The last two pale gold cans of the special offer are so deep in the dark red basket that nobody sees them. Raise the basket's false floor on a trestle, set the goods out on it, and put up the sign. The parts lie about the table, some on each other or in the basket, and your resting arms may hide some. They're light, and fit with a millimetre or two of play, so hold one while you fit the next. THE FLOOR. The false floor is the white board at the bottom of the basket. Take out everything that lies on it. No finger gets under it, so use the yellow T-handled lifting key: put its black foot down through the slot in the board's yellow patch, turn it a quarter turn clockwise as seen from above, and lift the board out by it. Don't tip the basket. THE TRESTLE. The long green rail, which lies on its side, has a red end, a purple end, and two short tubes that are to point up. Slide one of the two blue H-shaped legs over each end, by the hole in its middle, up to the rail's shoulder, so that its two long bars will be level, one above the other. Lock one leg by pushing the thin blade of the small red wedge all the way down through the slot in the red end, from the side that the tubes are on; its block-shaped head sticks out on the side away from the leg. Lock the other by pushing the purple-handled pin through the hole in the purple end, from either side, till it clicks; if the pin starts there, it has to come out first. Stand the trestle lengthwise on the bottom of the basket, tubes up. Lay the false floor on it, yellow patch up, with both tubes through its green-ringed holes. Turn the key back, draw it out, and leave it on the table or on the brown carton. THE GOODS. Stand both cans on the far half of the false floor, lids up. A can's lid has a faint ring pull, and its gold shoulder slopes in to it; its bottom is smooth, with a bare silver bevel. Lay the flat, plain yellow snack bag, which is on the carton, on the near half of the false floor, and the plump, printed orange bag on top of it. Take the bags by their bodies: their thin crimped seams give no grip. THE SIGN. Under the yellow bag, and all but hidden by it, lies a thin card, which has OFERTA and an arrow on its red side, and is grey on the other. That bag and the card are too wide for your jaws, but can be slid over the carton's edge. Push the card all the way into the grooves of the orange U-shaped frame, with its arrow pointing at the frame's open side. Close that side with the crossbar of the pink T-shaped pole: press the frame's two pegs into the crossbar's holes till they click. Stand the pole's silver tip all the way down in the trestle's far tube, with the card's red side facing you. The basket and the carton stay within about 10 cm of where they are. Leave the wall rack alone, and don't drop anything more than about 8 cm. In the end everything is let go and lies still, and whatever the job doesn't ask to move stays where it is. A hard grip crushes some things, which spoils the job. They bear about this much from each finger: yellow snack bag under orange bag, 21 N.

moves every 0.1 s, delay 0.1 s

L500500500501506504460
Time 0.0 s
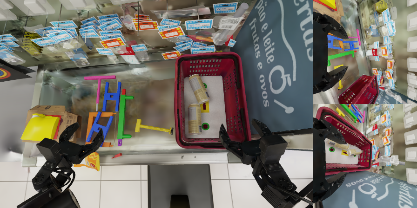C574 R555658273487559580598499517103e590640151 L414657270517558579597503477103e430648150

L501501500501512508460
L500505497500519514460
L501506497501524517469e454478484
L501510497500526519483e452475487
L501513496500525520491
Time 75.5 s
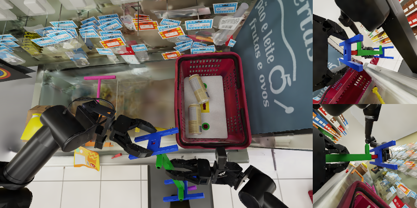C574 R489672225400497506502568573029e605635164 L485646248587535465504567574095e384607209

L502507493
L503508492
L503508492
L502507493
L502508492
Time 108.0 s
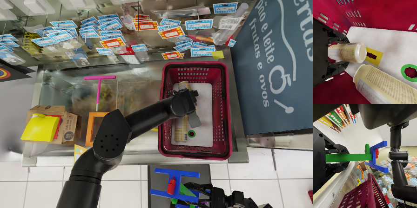C574 R504688200402503517517541590029e604628145 L516716314509592538406521472064e453611243

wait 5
L501485500
L501471500
L501448503501498499490
L501435504501497499490
L501430500501497496490e465480507
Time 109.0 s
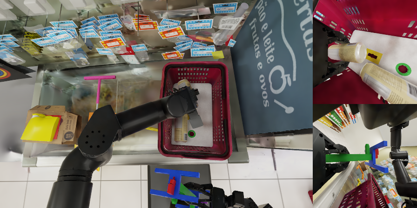C574 R504688200402503517517541590029e604628145 L515703312507592538406520471064e446605245

L500430496502497495490e462485504
L491435495500497492490
L486436497500498491490
L468442510500496491490
L458450516499495491490
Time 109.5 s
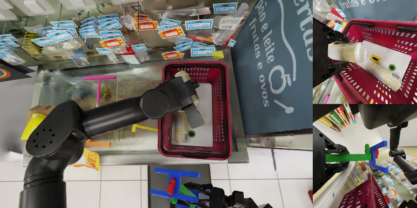C574 R504688200402503517517541590029e604628145 L511672310516591538411529466064e427596246

L445466522499491493490
L441477524498489495490e461497484
L438492521497486498490e469503484
L437501519496483499490
L438511513495482501490
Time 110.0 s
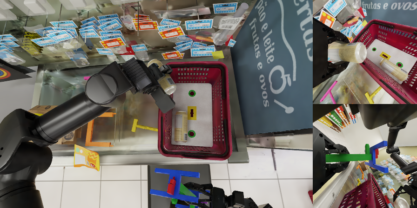C574 R504688200402503517517541590029e604628145 L483660319517591538421535450064e408593239

L437513513496480502490
L439519508496477503490
L440523504496475505490e493515491
L444530499496475506490e498519493
L447535496495474506490
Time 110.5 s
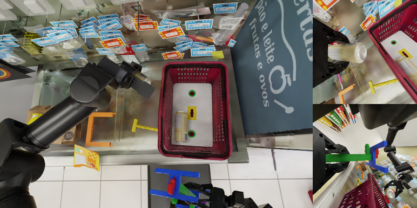C574 R504688200402503517517541590029e604628145 L451669324496594535446527420064e402596234

L450540492495473507490
L455542490496473507490
L464550486496474506490
L467555485496474507490
L482556489496482505490
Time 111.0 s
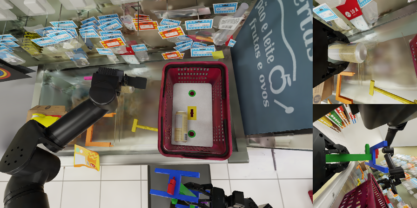C574 R504688200402503517517541590029e604628145 L426689319471594520490517402064e408606235

L495554493497490502490
L502540495498495500490e525523498
L504527496e516517497
L504514497
L503505498
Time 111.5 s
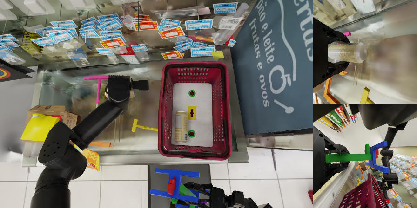C574 R504688200402503517517541590029e604628145 L422709317465593512503514401064e420616236

L503500500
L503500500
L502500500
L502500500
L502500500
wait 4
L500511500
L500522500
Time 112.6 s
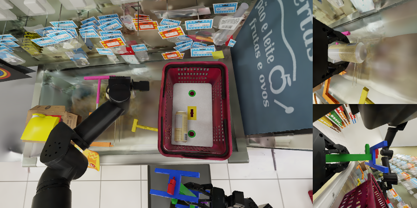C574 R504688200402503517517541590029e604628145 L423710317466593512503514401064e421617236

L500523498
L501517498
L500510499
L500508499
L499504499
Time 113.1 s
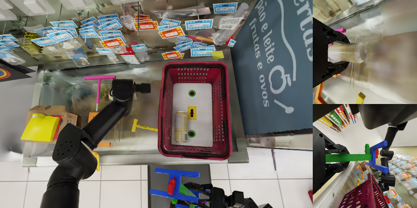C574 R504688200402503517517541590029e604628145 L423718317466593512503514401064e427620236

hold
hold
hold
hold
L499500500500500500524
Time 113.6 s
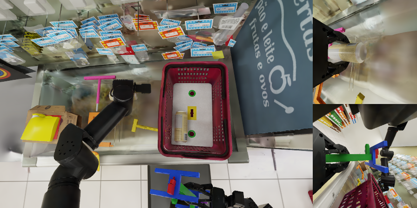C574 R504687200402503517517541590029e604628145 L423719317466593512503514401064e428620236

L499500500500500500524
L499500500500500500521
L500501500500500500509
hold
hold
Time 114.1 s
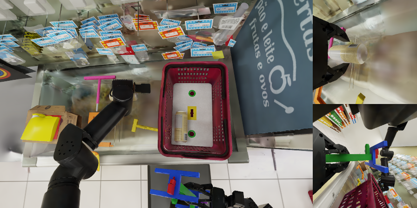C574 R504687200402503517517541590029e604628145 L422719317465593512504514401087e428620236

hold
hold
hold
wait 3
L505487498
L509475496
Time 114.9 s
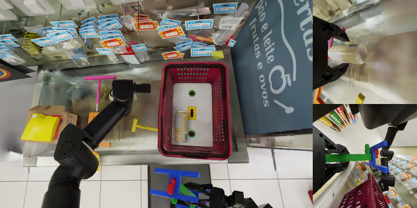C574 R504687200402503517517541590029e604628145 L423718317466593512504514401087e426620235

L509466497503502493500
L507464497505503486500
L496462491506502477500
L493462485507502471500
L483453477508500471500
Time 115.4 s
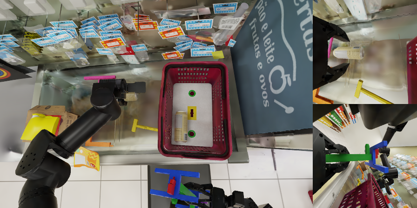C574 R504687200402503517517541590029e604628145 L431702314493598520503520402087e404614226

L482447470508498473500
L485446467506497476500
L487448465504497478500e459472444
L496450464503497480500e468469450
L503453462501496481500
